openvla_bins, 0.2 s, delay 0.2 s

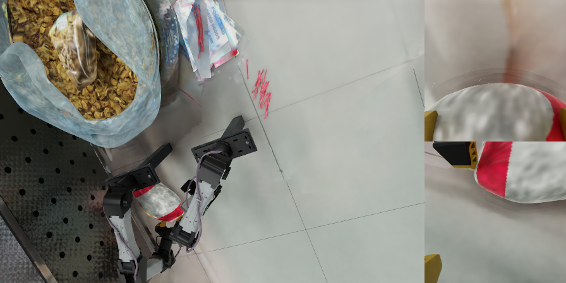R -89 260 1405, -42 32 85, -71 -70 -8, 94. L -200 399 1542, 12 -58 81, -88 31 36, 94. Camera 1303, -23 32 -92

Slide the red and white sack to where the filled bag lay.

128 128 128 128 128 128 255 128 128 128 127 128 129 255
